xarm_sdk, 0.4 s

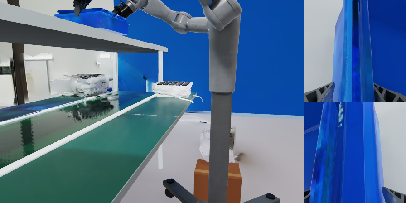R 652 -58 495, 60 42 -68, 4 -87 -50, 54. L 636 276 492, 62 -36 -69, 4 -87 49, 31. Camera -31 1240 269, 31 -94 -17, -95 -31 -1
right.set_servo_cartesian([652.0, -58.0, 495.2, -144.0, -32.3, -18.5])
right.set_gripper_position(552)
left.set_servo_cartesian([636.3, 275.7, 491.8, 144.5, -31.9, 23.2])
left.set_gripper_position(324)

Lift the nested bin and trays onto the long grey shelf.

right.set_servo_cartesian([653.1, -60.8, 490.7, -143.8, -32.2, -18.9])
right.set_gripper_position(132)
left.set_servo_cartesian([639.0, 271.0, 492.9, 143.3, -32.4, 23.6])
left.set_gripper_position(0)
